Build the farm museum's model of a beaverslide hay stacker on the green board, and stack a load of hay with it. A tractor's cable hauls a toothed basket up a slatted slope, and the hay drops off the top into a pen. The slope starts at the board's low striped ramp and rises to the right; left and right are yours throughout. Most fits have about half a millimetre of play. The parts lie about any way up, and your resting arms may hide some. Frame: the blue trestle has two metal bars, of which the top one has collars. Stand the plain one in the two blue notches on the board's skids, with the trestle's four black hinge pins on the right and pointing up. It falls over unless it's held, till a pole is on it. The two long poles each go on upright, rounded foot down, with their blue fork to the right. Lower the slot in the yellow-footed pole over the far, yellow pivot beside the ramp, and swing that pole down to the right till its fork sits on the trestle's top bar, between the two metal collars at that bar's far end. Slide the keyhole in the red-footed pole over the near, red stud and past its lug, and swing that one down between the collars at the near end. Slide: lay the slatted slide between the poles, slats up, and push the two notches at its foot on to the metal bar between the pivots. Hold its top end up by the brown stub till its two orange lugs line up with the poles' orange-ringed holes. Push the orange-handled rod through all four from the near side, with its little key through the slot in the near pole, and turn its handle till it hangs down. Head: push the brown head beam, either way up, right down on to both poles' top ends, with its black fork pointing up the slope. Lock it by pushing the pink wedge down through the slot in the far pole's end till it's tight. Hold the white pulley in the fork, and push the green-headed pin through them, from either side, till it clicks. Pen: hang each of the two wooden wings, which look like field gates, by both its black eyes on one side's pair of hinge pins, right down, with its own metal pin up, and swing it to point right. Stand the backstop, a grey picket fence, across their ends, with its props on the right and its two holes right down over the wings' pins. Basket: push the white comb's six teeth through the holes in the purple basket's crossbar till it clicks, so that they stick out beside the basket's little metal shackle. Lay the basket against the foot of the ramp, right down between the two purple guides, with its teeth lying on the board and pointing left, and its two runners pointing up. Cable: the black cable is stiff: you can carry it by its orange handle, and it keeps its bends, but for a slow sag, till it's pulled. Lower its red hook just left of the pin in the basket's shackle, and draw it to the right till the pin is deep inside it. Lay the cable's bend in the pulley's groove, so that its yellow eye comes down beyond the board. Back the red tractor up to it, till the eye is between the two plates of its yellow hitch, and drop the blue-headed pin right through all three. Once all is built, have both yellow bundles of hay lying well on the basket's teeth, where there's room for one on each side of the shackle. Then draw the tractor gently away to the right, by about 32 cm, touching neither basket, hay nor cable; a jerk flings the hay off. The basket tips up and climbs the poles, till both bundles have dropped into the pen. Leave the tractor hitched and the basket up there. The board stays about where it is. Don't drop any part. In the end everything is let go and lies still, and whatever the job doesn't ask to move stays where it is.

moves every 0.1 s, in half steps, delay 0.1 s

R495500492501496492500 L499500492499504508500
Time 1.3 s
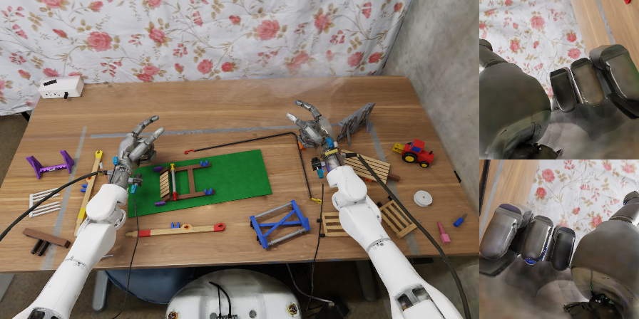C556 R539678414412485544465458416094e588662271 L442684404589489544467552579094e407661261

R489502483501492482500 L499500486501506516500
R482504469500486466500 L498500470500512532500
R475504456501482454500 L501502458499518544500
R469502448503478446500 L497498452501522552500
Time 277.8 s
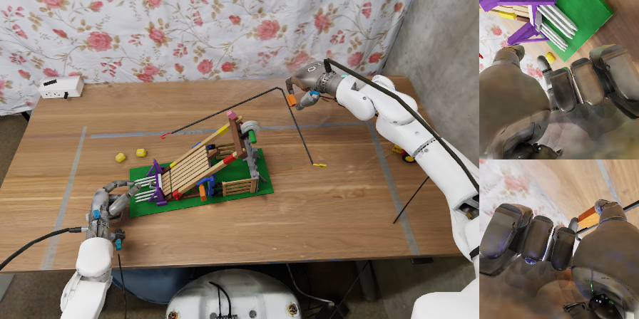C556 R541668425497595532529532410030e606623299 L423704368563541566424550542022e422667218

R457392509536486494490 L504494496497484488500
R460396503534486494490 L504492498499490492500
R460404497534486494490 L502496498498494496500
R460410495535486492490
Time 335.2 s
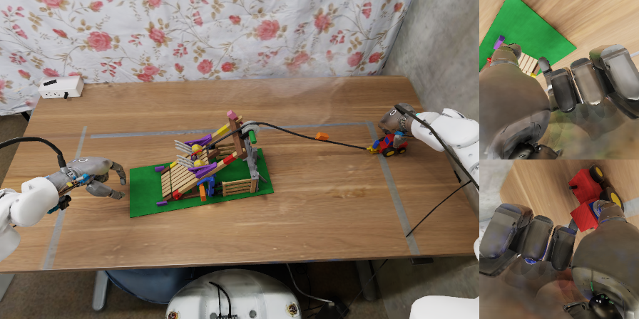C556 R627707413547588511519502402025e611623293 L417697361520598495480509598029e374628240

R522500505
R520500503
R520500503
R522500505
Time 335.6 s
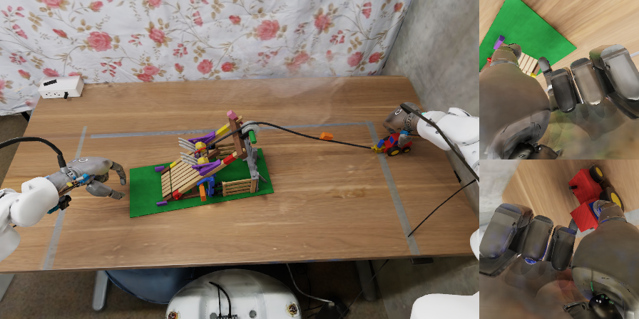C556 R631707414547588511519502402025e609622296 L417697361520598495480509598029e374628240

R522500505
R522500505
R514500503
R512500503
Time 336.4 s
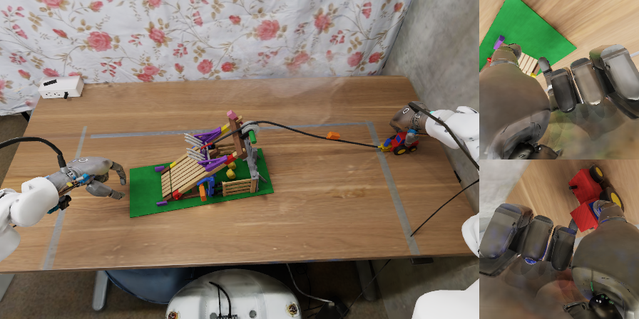C556 R636707415547588511519502402025e607620300 L417697361520598495480509598029e374628240

R514500503
R508500503
hold
hold
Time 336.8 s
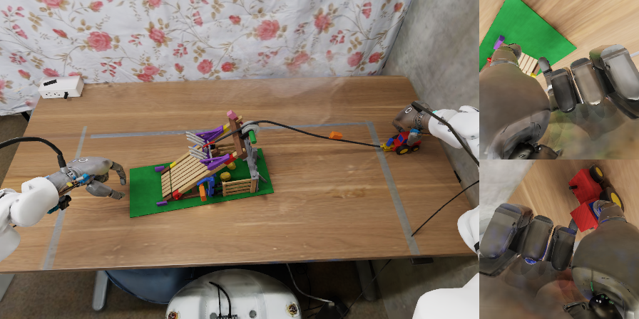C556 R638707415547588510519502402025e606620301 L417697361520598495480509598029e374628240

hold
hold
hold
hold
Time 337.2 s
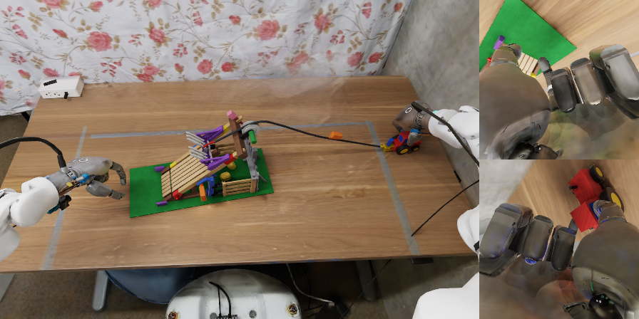C556 R638707415548587511519501402025e606620301 L417697361520598495480509598029e374628240

hold
hold
R500500500502500500518
R500500500502500500518
R498500500500500500516
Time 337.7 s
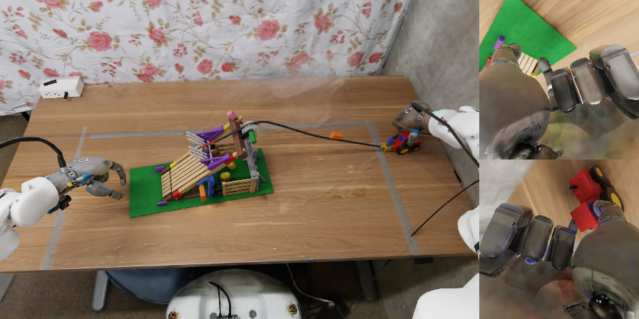C556 R638708414548587510519501402036e606620301 L417697361520598495480509598029e374628240

R498490506
R499488510
R498492506
R498494506
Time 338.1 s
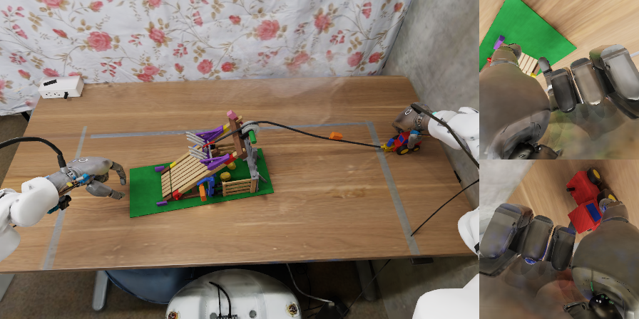C556 R638707415548587510519501402038e606620301 L417697361520598495480509598029e374628240

hold
hold
R494492500
R488484499
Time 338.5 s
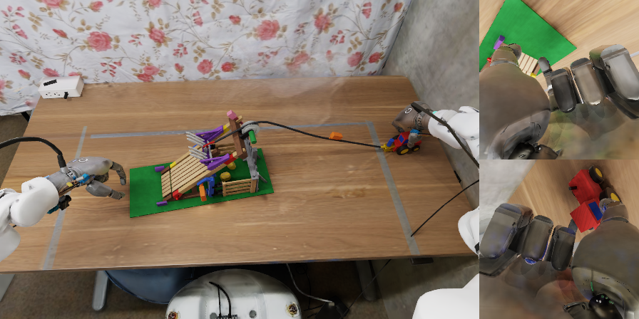C556 R638707415548587510519501402038e607620300 L417697361520598495480509598029e374628240

R484470497
R482462495
R480458495
R478460495
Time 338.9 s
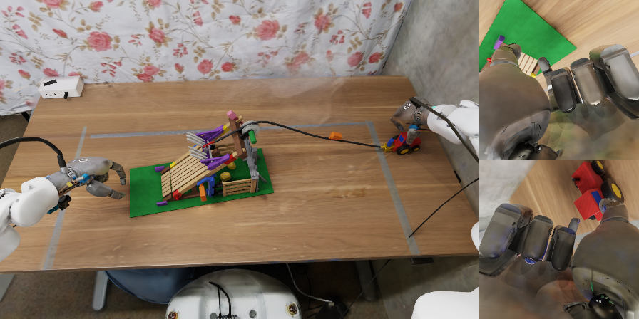C556 R634700414548587510519501402038e610619296 L417697361520598495480509598029e374628240

R482468495
R488478495
R496490498
hold
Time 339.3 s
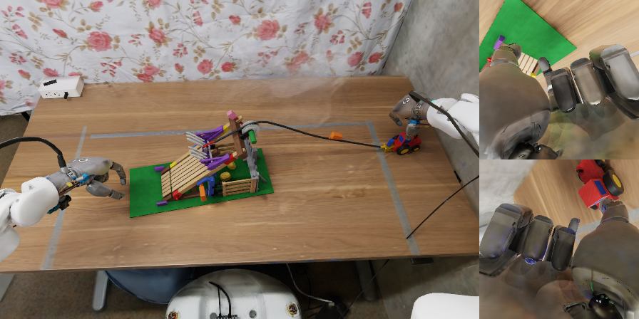C556 R631695414548587511519502402038e613618293 L417697361520598495480509598029e374628240

hold
hold
hold
hold
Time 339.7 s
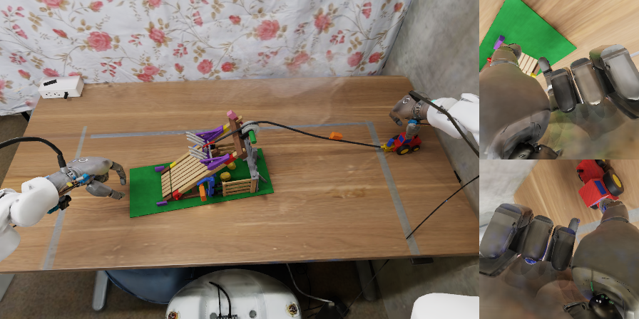C556 R631695414548587511519501402038e613618293 L417697361520598495480509598029e374628240

hold
hold
hold
hold
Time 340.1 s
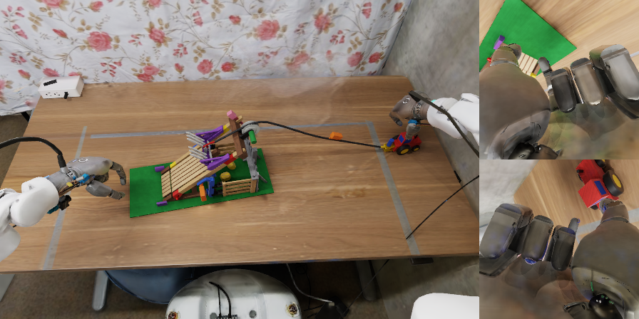C556 R631695414548587511519501402038e613618293 L417697361520598495480509598029e374628240

hold
hold
hold
hold
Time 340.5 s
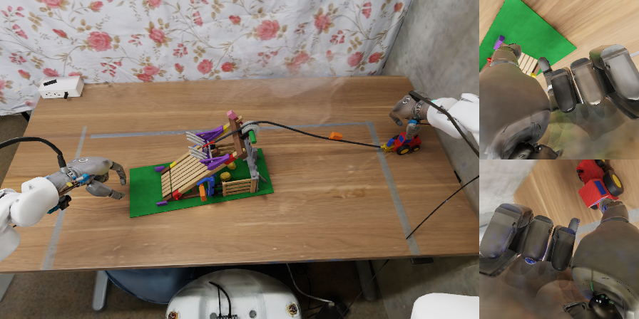C556 R631695414548587511519501402038e613618293 L417697361520598495480509598029e374628240

done
